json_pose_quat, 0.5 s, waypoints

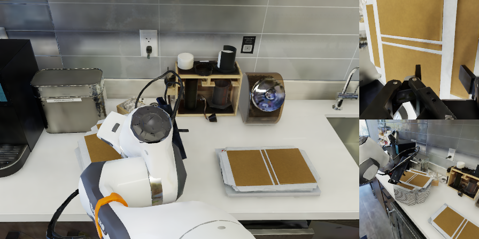R 480 -79 187, 57 24 -79, -72 -32 -62, 56. Camera -106 -212 777, 79 1 -62, 3 -100 2
{"arm": {"position": [0.480, -0.079, 0.187], "rotation": [0.271, -0.790, 0.518, -0.184], "gripper": 0.056}}

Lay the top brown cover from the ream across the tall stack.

{"arm": {"position": [0.551, -0.204, 0.234], "rotation": [0.237, -0.734, 0.608, -0.190], "gripper": 0.055}}
